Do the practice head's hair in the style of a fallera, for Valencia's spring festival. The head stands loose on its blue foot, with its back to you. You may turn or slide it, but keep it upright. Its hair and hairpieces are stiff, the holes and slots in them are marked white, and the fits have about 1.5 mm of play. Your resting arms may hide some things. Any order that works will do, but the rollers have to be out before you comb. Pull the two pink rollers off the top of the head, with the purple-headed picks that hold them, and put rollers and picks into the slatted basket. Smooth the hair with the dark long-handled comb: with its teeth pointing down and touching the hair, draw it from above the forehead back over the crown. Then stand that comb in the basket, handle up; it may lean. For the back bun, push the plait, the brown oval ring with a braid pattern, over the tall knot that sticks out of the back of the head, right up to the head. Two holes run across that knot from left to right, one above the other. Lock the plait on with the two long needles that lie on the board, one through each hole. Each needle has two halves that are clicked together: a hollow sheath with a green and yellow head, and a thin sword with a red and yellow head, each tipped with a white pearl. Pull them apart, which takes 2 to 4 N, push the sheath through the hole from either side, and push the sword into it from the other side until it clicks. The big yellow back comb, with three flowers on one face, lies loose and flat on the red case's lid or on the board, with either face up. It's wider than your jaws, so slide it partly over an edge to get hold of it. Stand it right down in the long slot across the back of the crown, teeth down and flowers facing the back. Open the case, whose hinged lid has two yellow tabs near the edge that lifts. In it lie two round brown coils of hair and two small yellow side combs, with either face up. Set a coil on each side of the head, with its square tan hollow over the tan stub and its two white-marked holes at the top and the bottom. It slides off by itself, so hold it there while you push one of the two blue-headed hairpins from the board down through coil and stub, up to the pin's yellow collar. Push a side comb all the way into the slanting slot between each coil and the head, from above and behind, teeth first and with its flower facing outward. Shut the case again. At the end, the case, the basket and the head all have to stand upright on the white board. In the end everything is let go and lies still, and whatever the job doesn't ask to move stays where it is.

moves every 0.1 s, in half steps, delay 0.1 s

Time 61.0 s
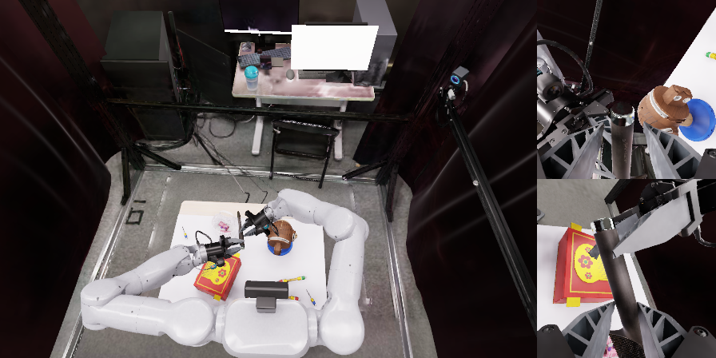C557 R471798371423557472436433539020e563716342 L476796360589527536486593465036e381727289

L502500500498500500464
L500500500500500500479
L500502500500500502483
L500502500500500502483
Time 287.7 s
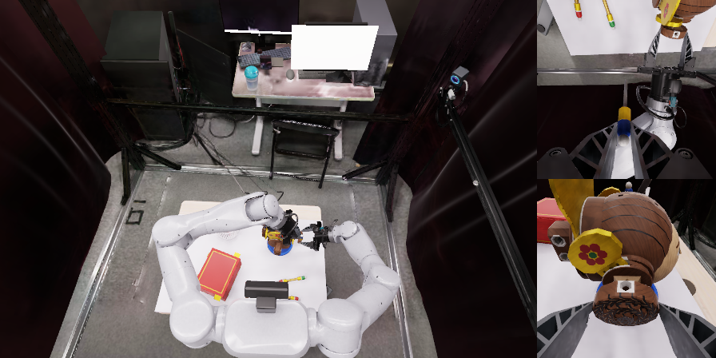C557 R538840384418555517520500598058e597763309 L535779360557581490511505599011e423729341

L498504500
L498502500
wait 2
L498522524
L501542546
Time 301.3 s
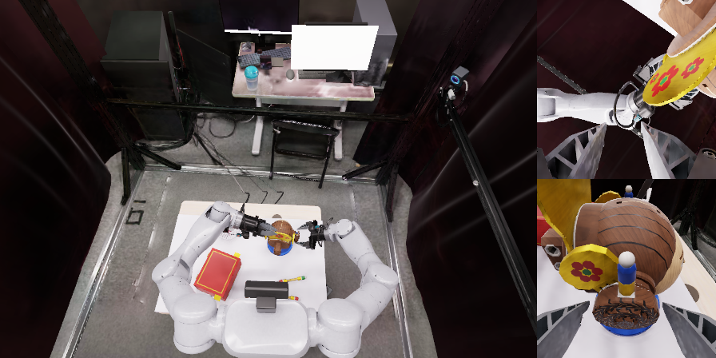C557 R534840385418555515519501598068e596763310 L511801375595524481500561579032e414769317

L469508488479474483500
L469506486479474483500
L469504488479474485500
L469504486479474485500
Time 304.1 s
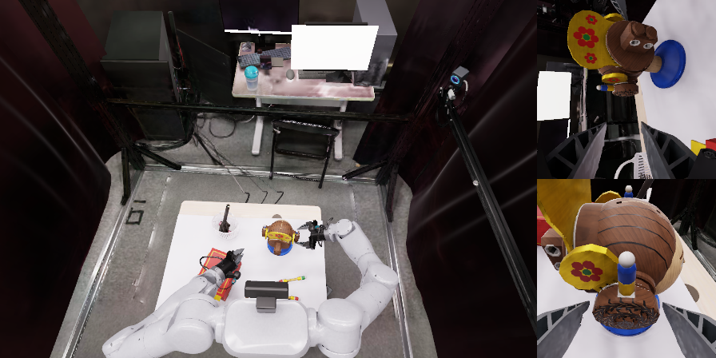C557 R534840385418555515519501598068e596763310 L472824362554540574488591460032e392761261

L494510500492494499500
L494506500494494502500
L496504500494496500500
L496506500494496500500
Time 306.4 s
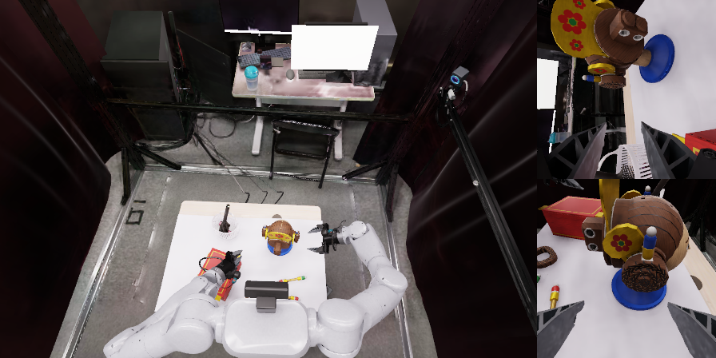C557 R547837377417555509511500599078e601760307 L470828361550547573490587452032e393762260

R502516468498490498500
R502516468498490498500
R500512472500490500500
R492512473500490500500
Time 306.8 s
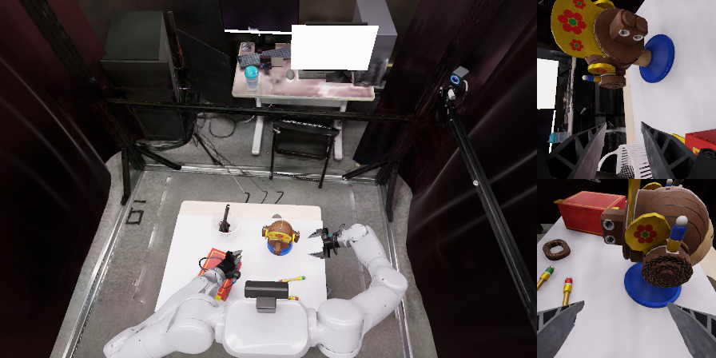C557 R547839372417556503504500600078e601760306 L470828361550547573490587452032e393762260

R486512475500492500500
R479510477500492500500
R479510477500492500500
R479510477500492500500
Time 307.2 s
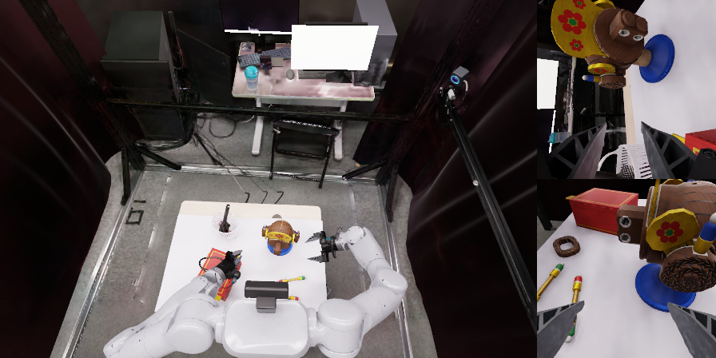C557 R544842367417556498497499600078e601761305 L470828361550547573490587452032e393762260

R478510476498492500500
R478510476498490500500
R477510478500490500500
R478510476500492502500
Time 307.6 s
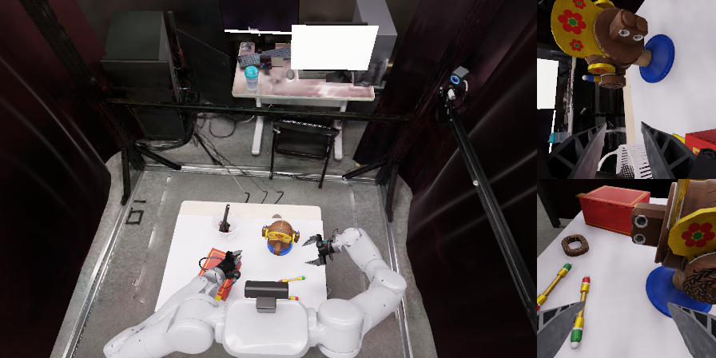C557 R541843363418557494492500600078e601762305 L470828361550547573490587452032e393762260

R478510476500492502500
R478512476500492500500
R475510478500492500500
R476510476500492500500
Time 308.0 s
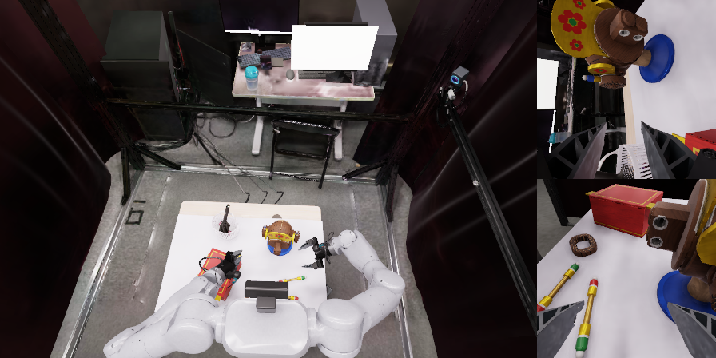C557 R536846358418557489486500599078e600763305 L470828361550547573490587452032e393762260

R478510476500492500500
R478510476500492500500
R478510476500492500500
R478508476498490502500
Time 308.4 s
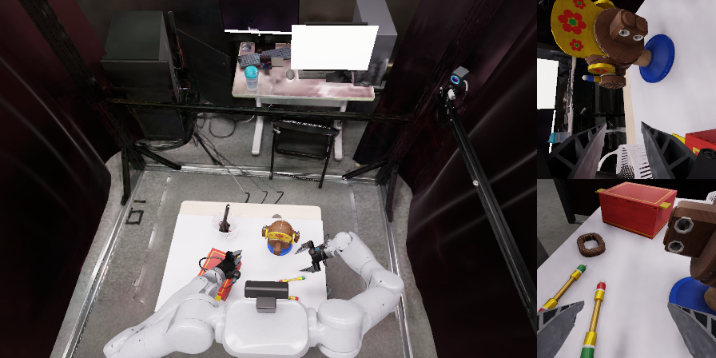C557 R533847355419557485482499598078e600764305 L470828361550547573490587452032e393762260

R478510476498490502500
R477510478500492500500
R478510476500492500500
R478510476500492500500
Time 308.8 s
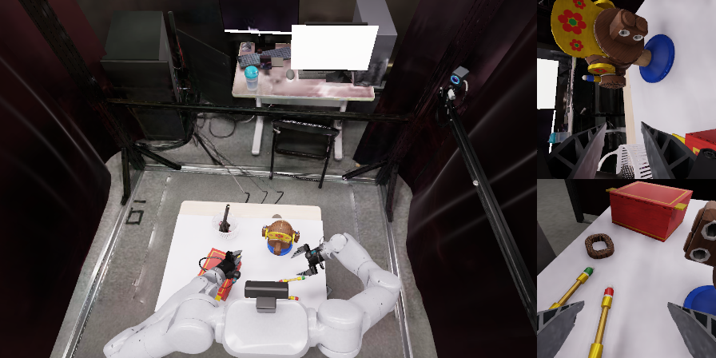C557 R529849350420557480476500597078e598765305 L470828361550547573490587452032e393762260

R478510476500492500500
R478508476500492500500
R478510476500492500500
R478510476498492500500
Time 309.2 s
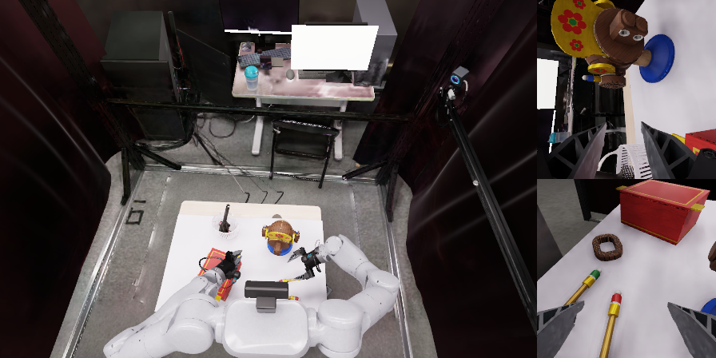C557 R525851346422558476470499596078e597766306 L470828361550547573490587452032e393762260

R476510476498492502500
R476508476500492502500
R478510476500492500500
R478510476500492500500
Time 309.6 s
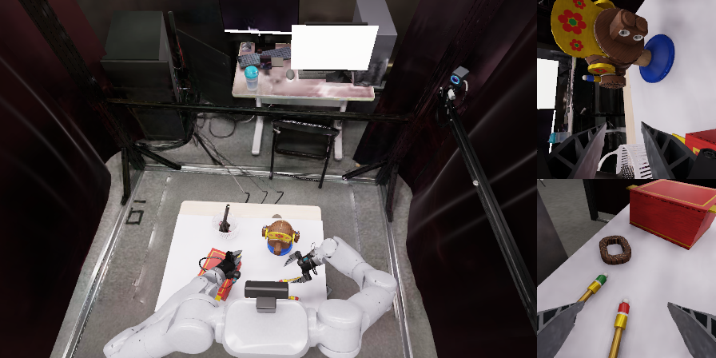C557 R521853342423558472465500594078e596767306 L470828361550547573490587452032e393762260

R476510476500492500500
R476508476500492500500
R477508478498492500500
R475508480498492500500
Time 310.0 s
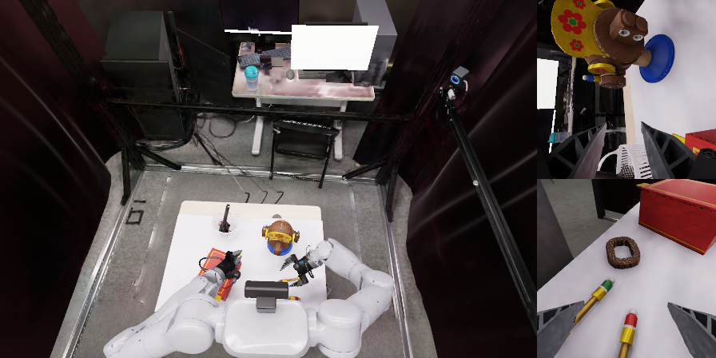C557 R517855338425558468460500592078e594768306 L470828361550547573490587452032e393762260

R475508480500492500500
R475508480500492502500
R473508480500492502500
R473508480500494500500
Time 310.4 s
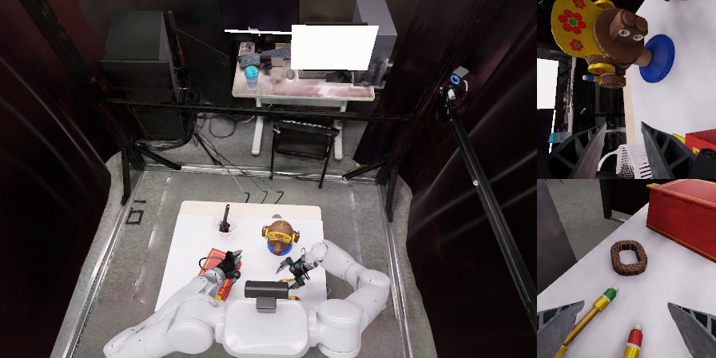C557 R513856334427558464456499590078e592770307 L470828361550547573490587452032e393762260

R473508480500494500500
R473508478498492500500
R473508480498492500500
R473508482500494500500
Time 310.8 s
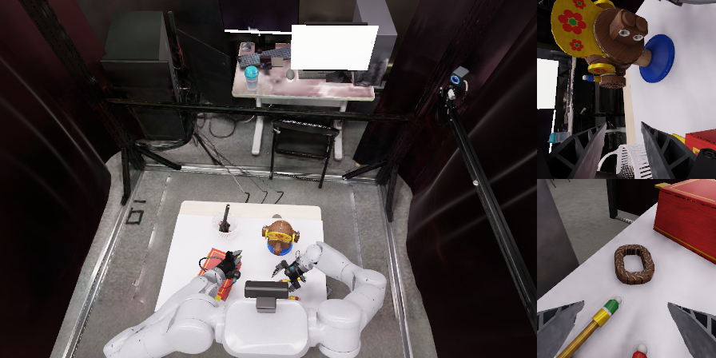C557 R508858331429558461452500587078e589772308 L470828361550547573490587452032e393762260

R473506484500496500500
R471504484500496500500
R469504486500494502500
R469504486498494502500e479504515
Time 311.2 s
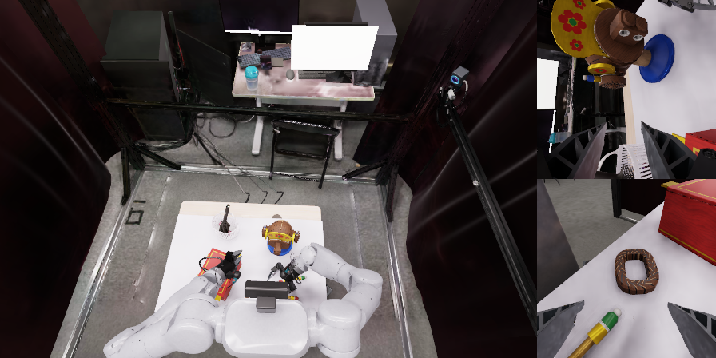C557 R503859328430559459449500586078e587773309 L470828361550547573490587452032e393762260

R469506486498494500500
R471506490
R473504490502496500500
R484504493
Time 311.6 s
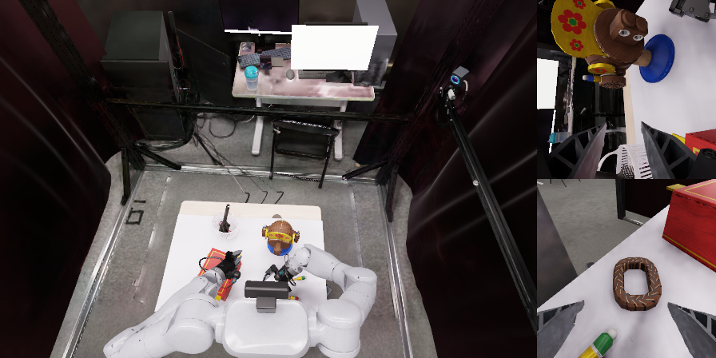C557 R498860326432558456446500584078e583774311 L470828361550547573490587452032e393762260

R482502493
R478502493500496500500
R479504491
R480502493
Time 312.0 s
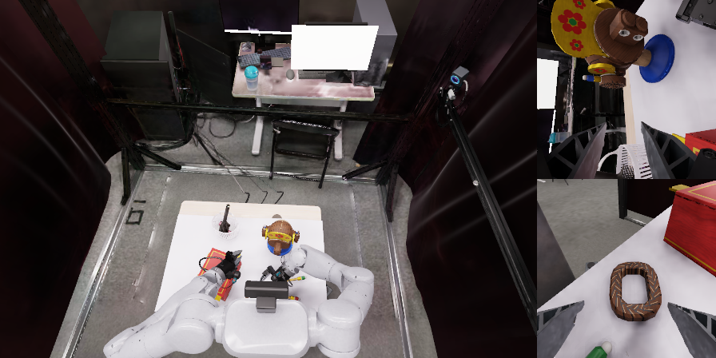C557 R494861324433559455444500583078e581775312 L470828361550547573490587452032e393762260

R482502495
R482502495500498500500
R484504493
R486504495
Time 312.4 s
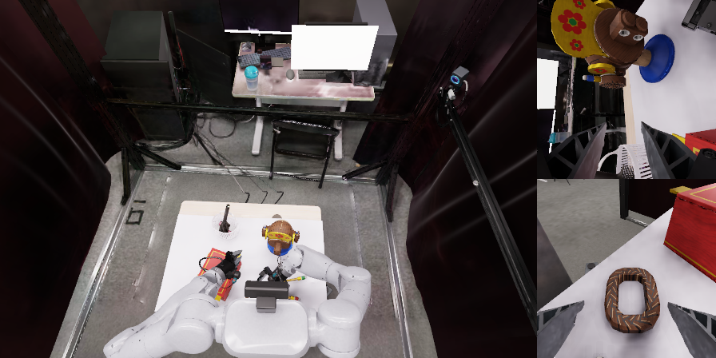C557 R491861324433559454443500582078e579776312 L470828361550547573490587452032e393762260

R488502495498498500500
R488502495
R490502495
R490500495
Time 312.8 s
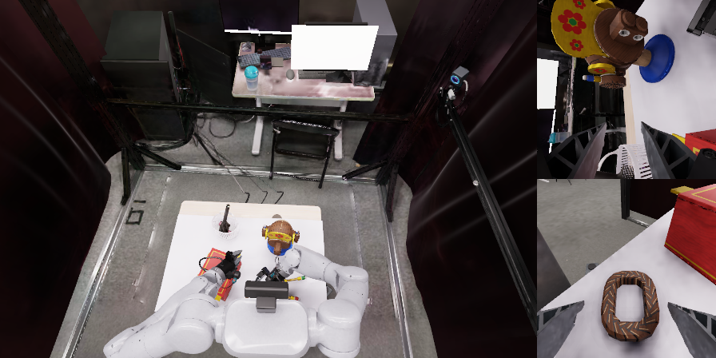C557 R489862323434559453443500582078e577777313 L470828361550547573490587452032e393762260

R490502495500498500500
R488502495
R488502495
R490502495
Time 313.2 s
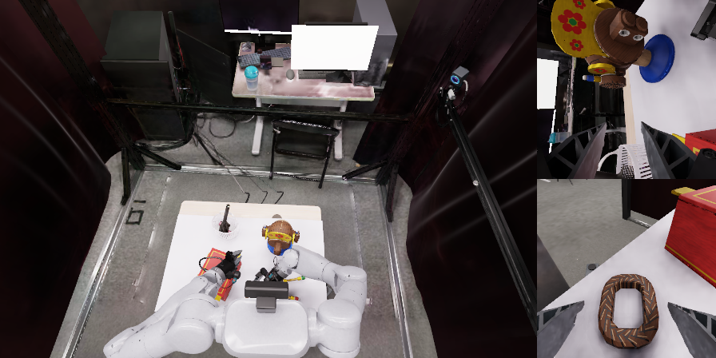C557 R487862323434559453442500581078e576777313 L470828361550547573490587452032e393762260

R490502495
R490502495500498500500
R490502495
R492502497
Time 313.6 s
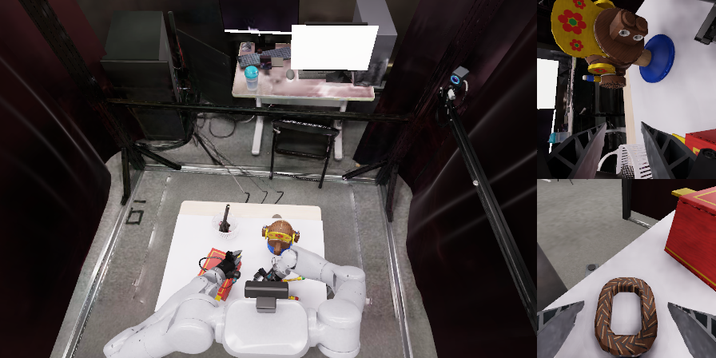C557 R485862322434559453442500581078e575777313 L470828361550547573490587452032e393762260

R496502498
hold
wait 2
R496508498
R494514496500502498500
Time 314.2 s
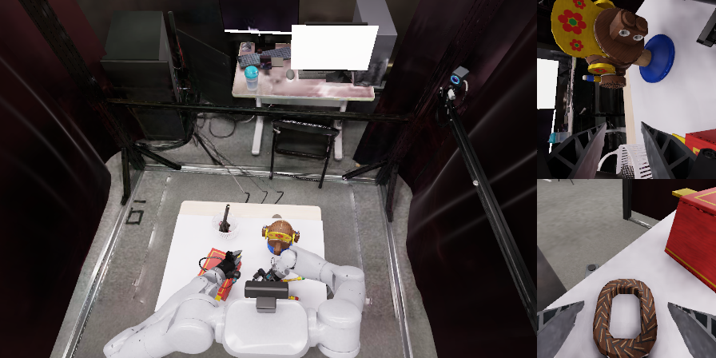C557 R485863322434559453441500581078e574778313 L470828361550547573490587452032e393762260

R494516494502504496500
R494514494
R496512494502502498500
R496512496
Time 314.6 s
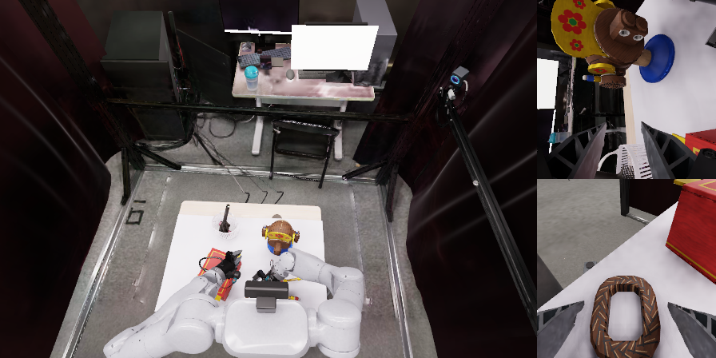C557 R484866321435561455443500582078e573779313 L470828361550547573490587452032e393762260

R496510494500502498500
R496508496
R496508498500502498500
R496508498
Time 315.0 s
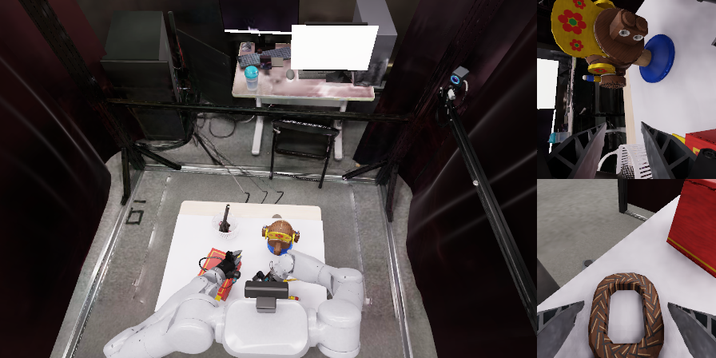C557 R483868320435562456444500583078e573779312 L470828361550547573490587452032e393762260

R498510498
R498510498
R498508498
R498508498
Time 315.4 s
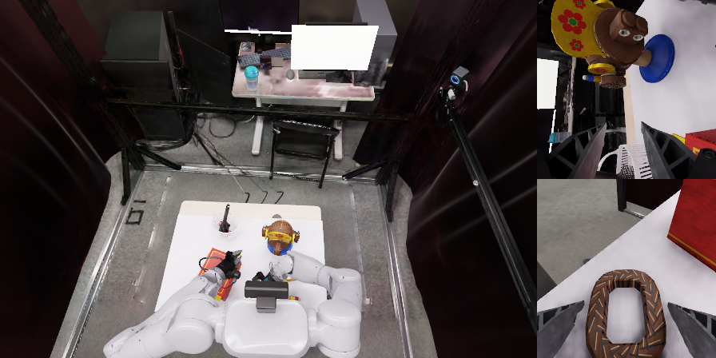C557 R483869320435562457445500583078e572780312 L470828361550547573490587452032e393762260

R498510500
R498510498
R498508498
R498506498
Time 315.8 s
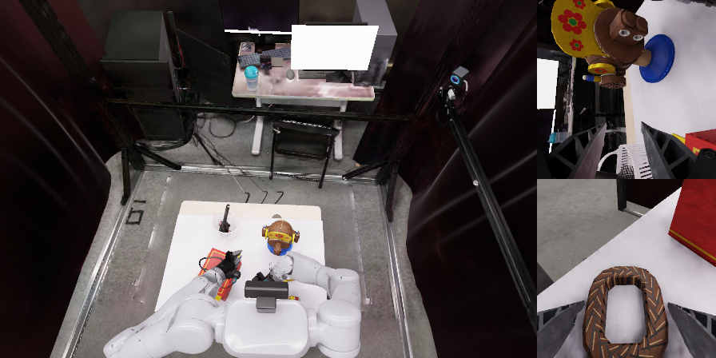C557 R483871320435562457445500583078e570780312 L470828361550547573490587452032e393762260

R498502500500500500460
R498500500500500500460
R500500500500500500460
R500500500500500500460
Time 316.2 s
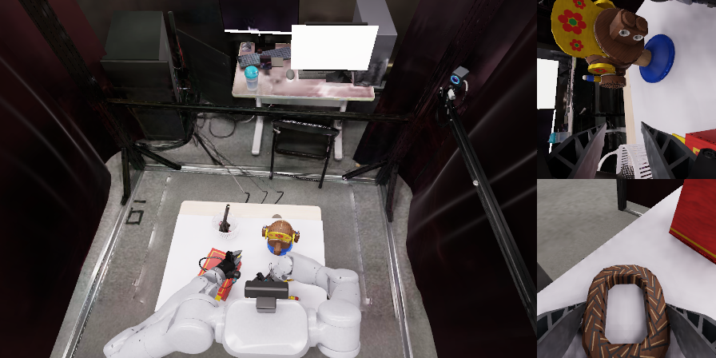C557 R483872320435562457445500583068e570781312 L470828361550547573490587452032e393762260

R500500500500500500460
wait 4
R502470500504498498490
R506438500506498496490
R517432517517492491490
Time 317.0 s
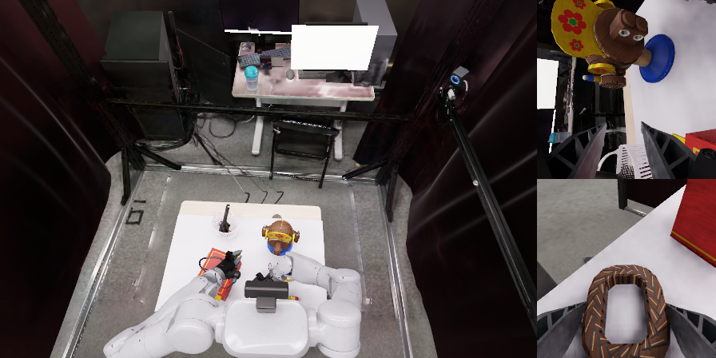C557 R483868319436564457444500583068e573779312 L470828361550547573490587452032e393762260

R526444530527488484490
R526456534531486482490
R524468534531486484490
R520478529527488484490
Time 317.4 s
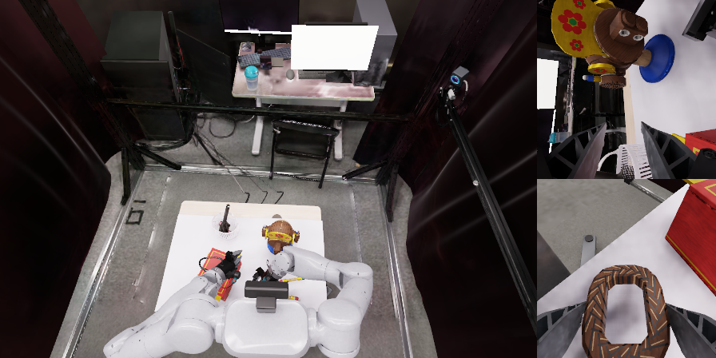C557 R487859324448578466437492578068e581772315 L470828361550547573490587452032e393762260

R516480527525488486490
R513484521521490489490
R513486521519490487490
R517486521521490485490
